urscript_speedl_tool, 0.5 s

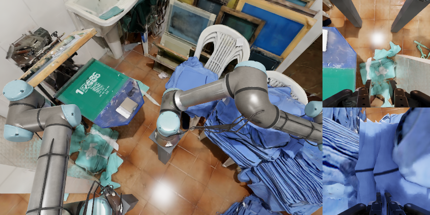R 812 1009 314, -1 100 0, -73 -1 68, 9. L -468 820 302, 0 100 0, -51 0 -86, 34. Camera 1081, 0 91 42, 100 0 0

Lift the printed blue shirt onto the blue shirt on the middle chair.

speedl(in_tool([0.000, 0.001, -0.001, 0.00, 0.00, 0.00]), a=5) # right
rq_move(255) # right
speedl(in_tool([0.000, 0.000, 0.000, 0.00, 0.00, 0.00]), a=5) # left
rq_move(156) # left
